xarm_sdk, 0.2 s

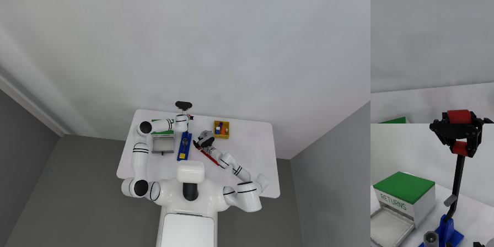R 417 -32 153, 66 46 -60, 57 -82 0, 35. L 545 40 258, 61 -8 -79, -13 -99 0, 32. Camera -170 18 1379, 51 3 -86, 6 -100 0
right.set_servo_cartesian([416.6, -32.0, 153.2, -179.9, -53.4, 35.0])
right.set_gripper_position(472)
left.set_servo_cartesian([545.4, 40.0, 257.6, 179.8, -37.9, -7.0])
left.set_gripper_position(427)

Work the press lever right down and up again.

right.set_servo_cartesian([416.8, -32.3, 153.4, -179.9, -53.5, 35.0])
right.set_gripper_position(477)
left.set_servo_cartesian([546.6, 39.1, 258.6, 179.8, -37.9, -7.1])
left.set_gripper_position(614)
